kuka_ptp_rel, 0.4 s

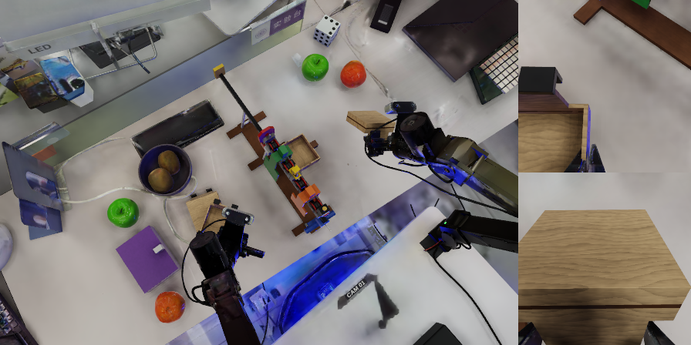R joints 8 67 56 -42 5 41, 316 -275 151, 56 -1 -83, -48 -82 -31, 62. L joints -13 94 61 -22 26 37, 376 137 90, 36 -54 -76, -84 -55 -1, 3. Camera 277 158 1062, 17 -16 -97, -63 -77 1

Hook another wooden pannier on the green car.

R: PTP_REL {A1 0.78, A2 3.25, A3 11.56, A4 -11.96, A5 -8.71, A6 6.44}
R: GRIP(20.4)
L: PTP_REL {A1 -1.96, A2 8.42, A3 13.65, A4 -11.21, A5 4.03, A6 9.77}
L: GRIP(0.0)
